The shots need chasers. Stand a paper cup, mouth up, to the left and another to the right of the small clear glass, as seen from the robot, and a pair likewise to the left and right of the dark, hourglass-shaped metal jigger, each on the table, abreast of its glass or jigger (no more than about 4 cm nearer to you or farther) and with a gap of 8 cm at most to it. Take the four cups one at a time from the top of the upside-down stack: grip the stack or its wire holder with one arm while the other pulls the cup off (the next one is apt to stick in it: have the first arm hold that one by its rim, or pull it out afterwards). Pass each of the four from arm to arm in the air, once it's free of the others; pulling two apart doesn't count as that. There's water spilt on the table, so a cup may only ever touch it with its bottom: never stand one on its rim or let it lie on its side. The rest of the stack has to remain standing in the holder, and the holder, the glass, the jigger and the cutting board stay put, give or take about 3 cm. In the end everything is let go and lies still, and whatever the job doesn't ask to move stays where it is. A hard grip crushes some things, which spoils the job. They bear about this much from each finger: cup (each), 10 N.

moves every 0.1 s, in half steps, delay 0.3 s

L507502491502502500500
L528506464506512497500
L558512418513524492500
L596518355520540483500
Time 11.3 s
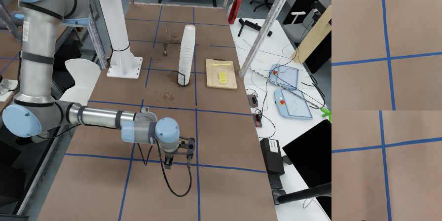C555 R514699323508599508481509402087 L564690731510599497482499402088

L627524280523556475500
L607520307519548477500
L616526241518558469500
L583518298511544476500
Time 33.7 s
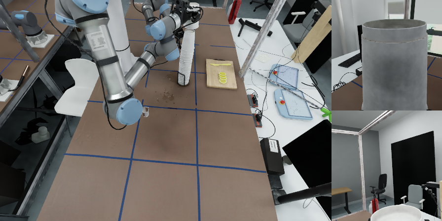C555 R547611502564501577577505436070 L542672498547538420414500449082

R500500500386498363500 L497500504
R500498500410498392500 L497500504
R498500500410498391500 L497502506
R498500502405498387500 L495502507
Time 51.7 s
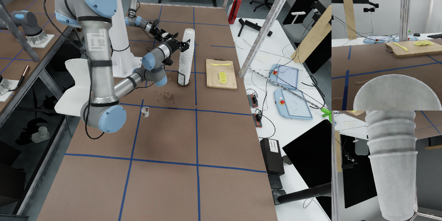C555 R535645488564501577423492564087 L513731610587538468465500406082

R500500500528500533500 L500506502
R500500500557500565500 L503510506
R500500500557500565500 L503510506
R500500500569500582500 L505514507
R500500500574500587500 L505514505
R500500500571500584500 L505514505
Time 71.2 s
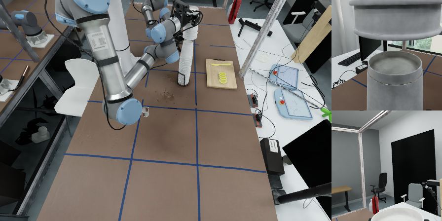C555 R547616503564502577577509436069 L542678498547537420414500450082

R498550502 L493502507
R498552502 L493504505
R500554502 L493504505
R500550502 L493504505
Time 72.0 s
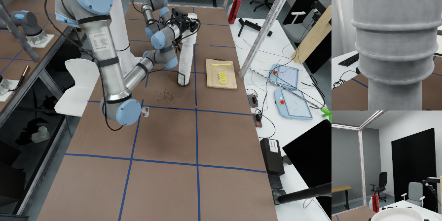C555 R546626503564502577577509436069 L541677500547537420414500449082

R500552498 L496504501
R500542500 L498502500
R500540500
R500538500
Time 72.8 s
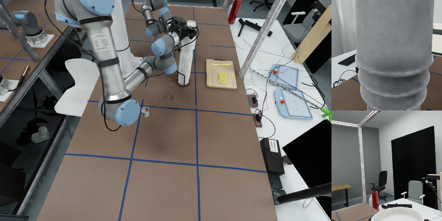C555 R547636503564502577577509436069 L541678500547537420414500449082

R500528498
R500526500
R500524500
R500522500
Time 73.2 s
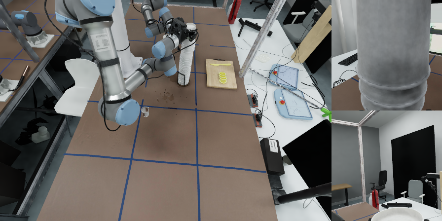C555 R547639503564502577577509436069 L541678500547537420414500450082

R500520500
R500518500
R500518500
R500516500
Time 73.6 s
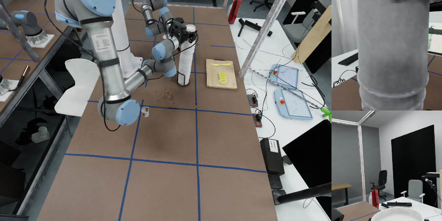C555 R547642503564502577577509436069 L541678500547537420414500450082

R500516500
R500514498
R500514498
R498514498
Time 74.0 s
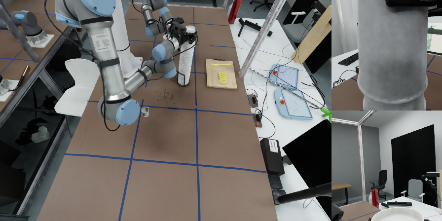C555 R547643503564502577577509436069 L541678500547537420414500450082

R498514500
R498514500
R500514500
R500514500
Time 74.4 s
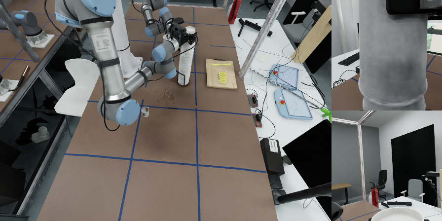C555 R547644503564502577577509436069 L541678500547537420414500450082

R500512500
R500512500
R500512500
R498510500
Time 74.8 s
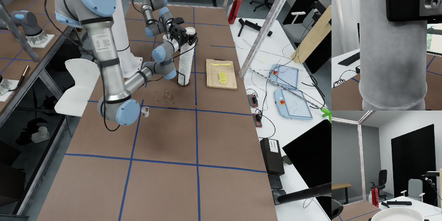C555 R547646503564502577577509436069 L541678500547537420414500450082

R498508500
R498506500
R500506500
R500506500
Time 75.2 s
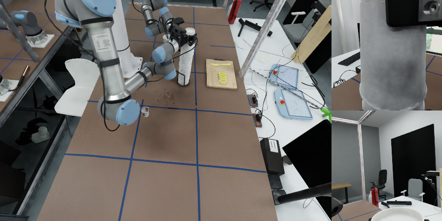C555 R547646503564502577577509436069 L541678500547537420414500450082

R500506500
hold
hold
hold
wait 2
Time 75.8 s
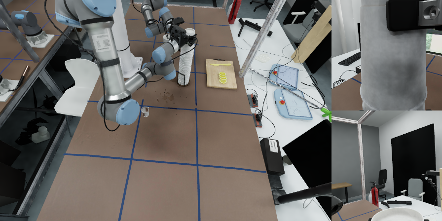C555 R547647503564502577577509436069 L541678500547537420414500450082

hold
L500500498
L501500496
L501500496
L503500494
L503500494
L503500494
L505500493
L505500493
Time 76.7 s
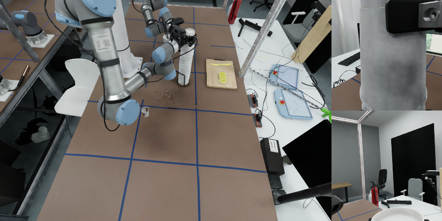C555 R547647503564502577577509436069 L541678499547537420414500450082

L505500493
L503500494
L503500494
L503500494
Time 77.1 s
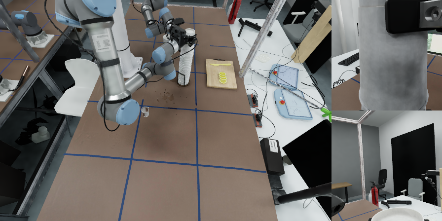C555 R547647503564502577577509436069 L541678499547537420414500449082

L503500494
L505500493
L505498493
L505498493
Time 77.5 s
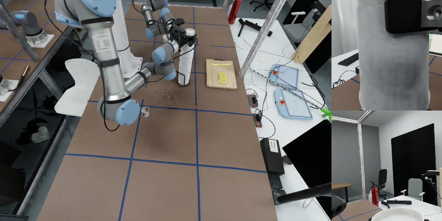C555 R547647503564502577577509436069 L542678498547537420414500449082

L500500500
L500500500
hold
hold
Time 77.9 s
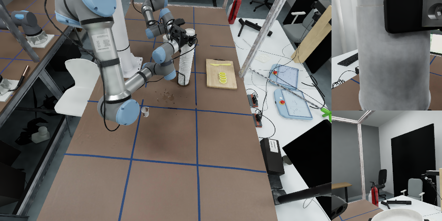C555 R547647503564502577577508436069 L542678497547537420414500450082

hold
R498498500502500502500
hold
hold
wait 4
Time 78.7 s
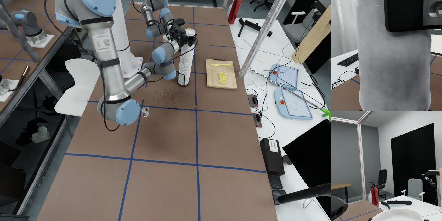C555 R547647503564502577577509436069 L542678497547537420414500450082

hold
R500500500
R500498500
R500496500
R500494500
R500490500
R502480500
R502470500
R502440498
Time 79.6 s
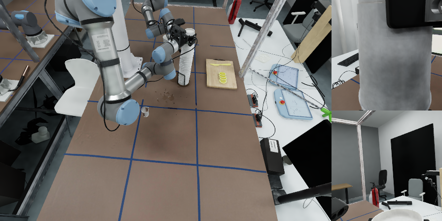C555 R547647503564502577577510436069 L542678497547537420414500450082

R504416498
R504384498
R504364498
R502364498
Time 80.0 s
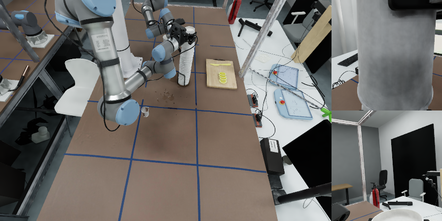C555 R546643503564502577577510437069 L542678497547537420414500449082

R502370498
R501396496
R501418496
R502446498
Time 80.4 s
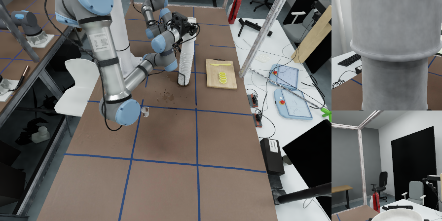C555 R547628503564502577577510437069 L542678497547537420414500449082

R502466498
R504482498
R504490498
R504496498
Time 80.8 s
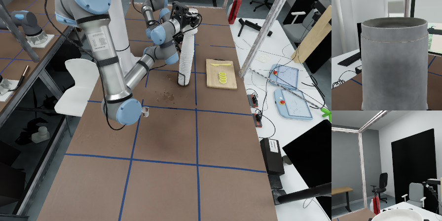C555 R546618503564502577577510437069 L542678497547537420414500449082

R504498498
hold
hold
hold
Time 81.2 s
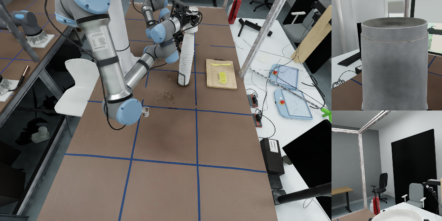C555 R547616503564502577577510436069 L542678497547537420414500450082

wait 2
R500502500471500465500 L500500500500500500506
R500502500443498431500 L500500500500500500506
R500502500416498398500 L500500502500500500506
R500500500398498378500 L498500502500500500506
R498500500390498367500 L499500504
R498500502386498361500 L497500504
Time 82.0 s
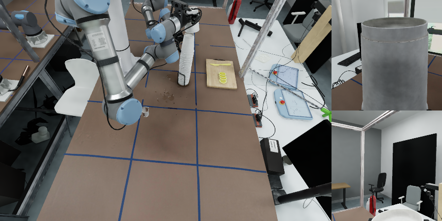C555 R547616503564502577577494436069 L542678497547537420414500450083

R498498502410498392500 L499500504
R498498502407498389500 L497500504
R498500502405498385500 L497500504
R498500502424498409500 L499498504
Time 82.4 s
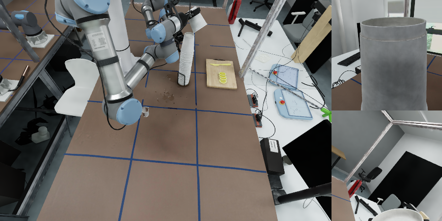C555 R547616502564502577558433453069 L542678498547537420414500450088

R496500502419498401500 L497498504
R496500502412496394500 L497500506
R496500502429498414500 L499500504
R496500502419498403500 L499500504
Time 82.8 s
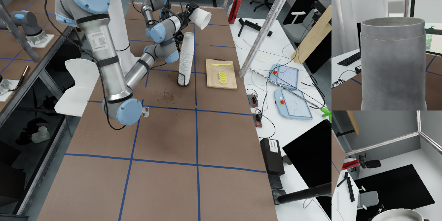C555 R547616503564502577520403485069 L541678498547537420414500450088

R496500502412496394500 L499500504
R498500502400496382500 L499500504
R498500500391496371500 L499500504
R498500502386496363500 L499502504
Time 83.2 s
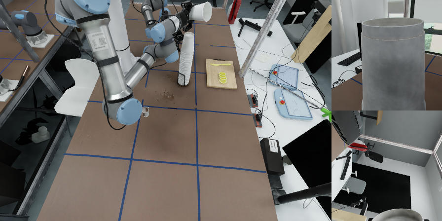C555 R547616503564501577480404519069 L541678499547537420414500450088

R498500500383498360500
R498500500410498391500
R498500500436498421500
R496500501462498452500
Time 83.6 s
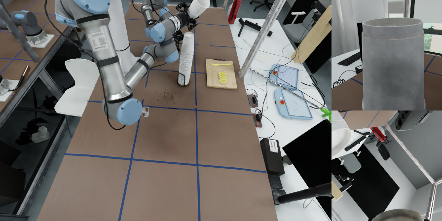C555 R547616503564502577438441553069 L541678499547537420414500450088

R496500501479500474500
R496500501491500489500
R498502502495500495500
hold
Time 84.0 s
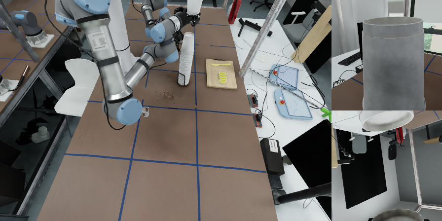C555 R547616503564502577424486563069 L541678499547537420414500450088

hold
hold
hold
hold
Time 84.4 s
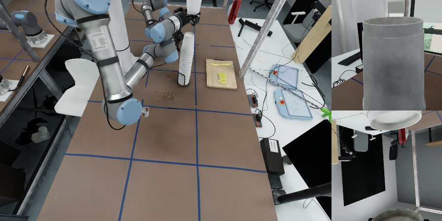C555 R547616503564502577424491564069 L541678499547537420414500450088

L495460511
L490420519
L486384530
L485358538
L483346542
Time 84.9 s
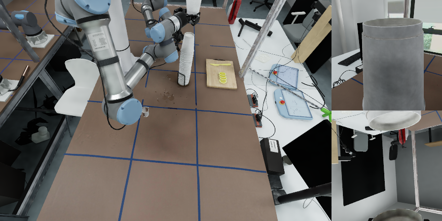C555 R547616503564502577424491564069 L540677500547537420414500450088

L481340545
L481336545
L481336545
L481336545
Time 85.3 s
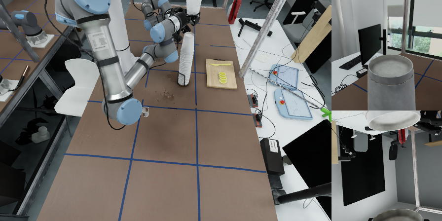C555 R547616503564502577424491564069 L538662503547537420414500450088

L481334545
L481332545
L481332545
L481332545
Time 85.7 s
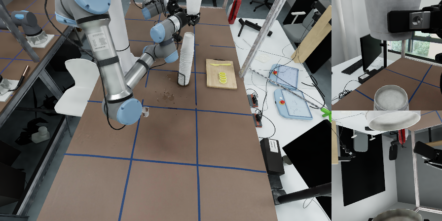C555 R547616503564502577424491564069 L536642509547537420414500450088

L481334543
L484366536
L487398528
L492436517
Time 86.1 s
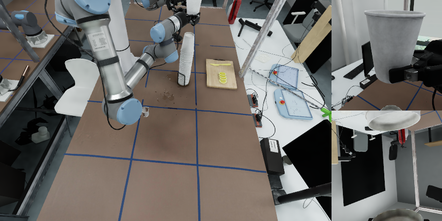C555 R547616503564502577424491564069 L534622514547537420414500450088

L495462511
L499478506
L500488502
L502492502
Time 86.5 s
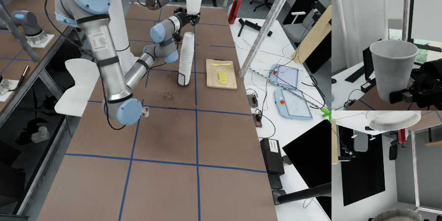C555 R547616503564502577424491564069 L532609517547537420414500450088

L502496500
hold
hold
hold
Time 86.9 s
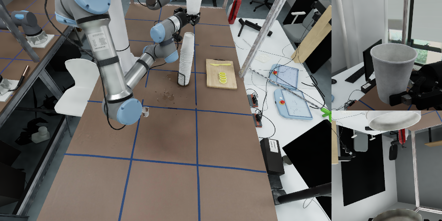C555 R547616503564502577424491564069 L532607518547537420414500450088

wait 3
L517502472
L551502411498500498500
L582498353
L591494339496500497500
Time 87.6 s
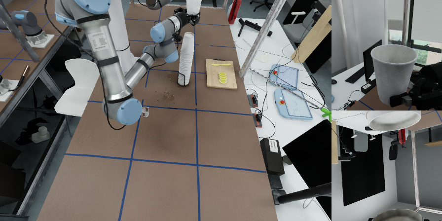C555 R547616503564502577424491564069 L532607518547537420414500450088

L572494372
L548494415
L526496454
L513498476
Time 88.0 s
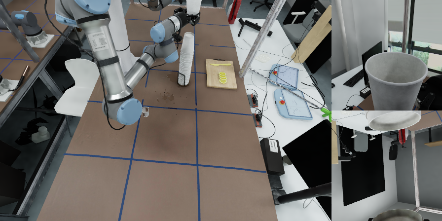C555 R547616503564502577424491564069 L540607504547536419414500450088

L505498491
hold
L495500507
L495500509
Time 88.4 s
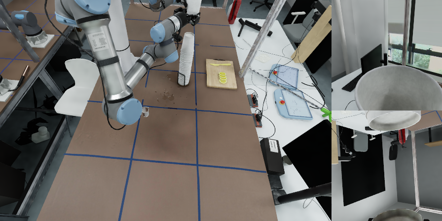C555 R547616503564502577424491564069 L545606495547535419414500450088

L495502509
L495502509
L497504506
L498502502
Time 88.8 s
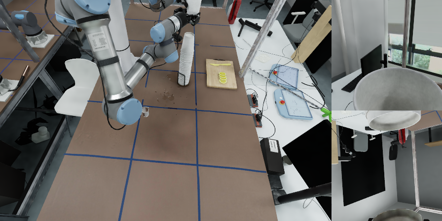C555 R547616503564502577424491564069 L545606495547535419414500450088

hold
hold
hold
hold
